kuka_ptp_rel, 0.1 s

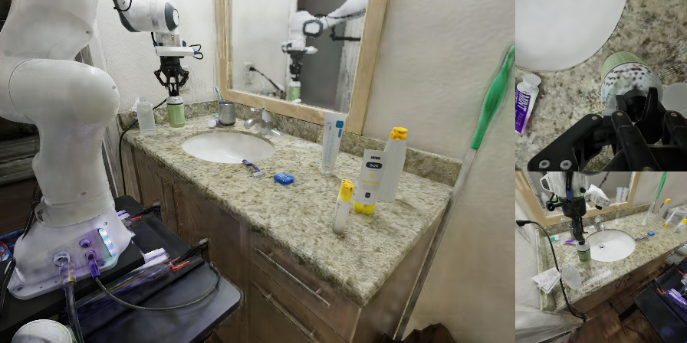R joints 26 25 20 -92 -8 116 -22, 490 459 179, -1 -1 -100, -93 36 1, 27. Camera -85 -583 379, 65 62 -44, 70 -72 2

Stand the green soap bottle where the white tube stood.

PTP_REL {A1 -0.12, A2 0.52, A3 0.03, A4 -0.23, A5 -0.13, A6 0.55, A7 0.03}
GRIP(0.4)
